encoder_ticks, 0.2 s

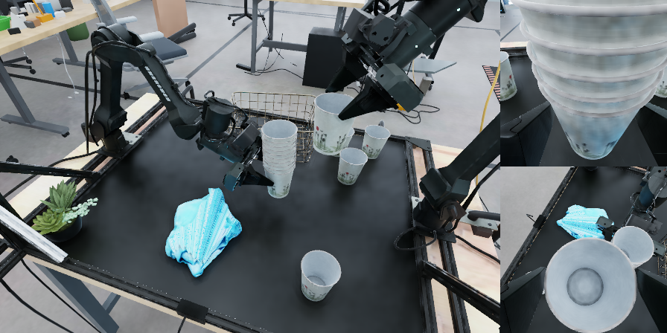R joints 22 75 102 -78 0 0, -109 -187 363, -24 59 -77, 93 38 0, 74. L joints -6 115 57 41 0 0, -58 -78 122, -11 -95 -30, -99 11 0, 65. Camera -550 -184 593, 70 24 -67, 32 -95 0
2303,2902,3208,1164,2047,2045,74,1984,3351,2692,2513,2050,2051,65

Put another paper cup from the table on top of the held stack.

2236,2980,3287,1162,2038,2033,72,1984,3351,2692,2513,2050,2051,61
